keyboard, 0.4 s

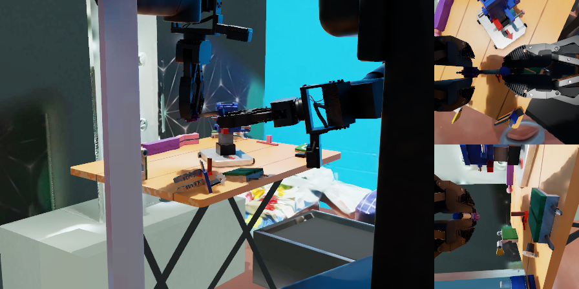R 17 186 1201, -94 19 28, -29 0 -96, 11. L -58 173 1222, -5 100 2, -30 0 -95, 20. Camera 311, 0 20 98, 100 0 0

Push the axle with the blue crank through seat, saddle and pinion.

R> d8 r2 s3 x11 L> x20
